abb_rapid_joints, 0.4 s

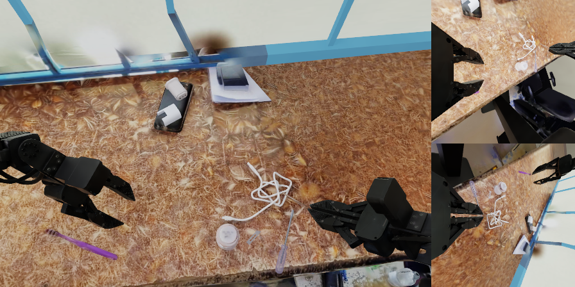R joints 0 -38 5 -135 6 56 70, 383 -149 87, 26 63 -73, 93 -38 0, 5. L joints -5 105 -23 -133 36 13 -47, 288 253 105, -3 -45 -89, -99 11 -2, 48. Camera 165 22 740, 45 11 -89, 23 -97 0
T_ROB_R: MoveAbsJ [0.2,-38.1,5.1,-135.4,6.4,56.4,70.2], vmax, fine, tool0;
T_ROB_R: g_MoveTo 5.5;
T_ROB_L: MoveAbsJ [-4.5,105.2,-22.9,-132.9,36.2,13.4,-47.3], vmax, fine, tool0;
T_ROB_L: g_MoveTo 48.2;

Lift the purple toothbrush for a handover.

T_ROB_R: MoveAbsJ [11.5,-37.8,-8.2,-130.4,5.3,48.0,69.8], vmax, fine, tool0;
T_ROB_R: g_MoveTo 0.0;
T_ROB_L: MoveAbsJ [-10.9,119.6,-51.6,-124.7,29.8,-13.0,-38.2], vmax, fine, tool0;
T_ROB_L: g_MoveTo 49.7;
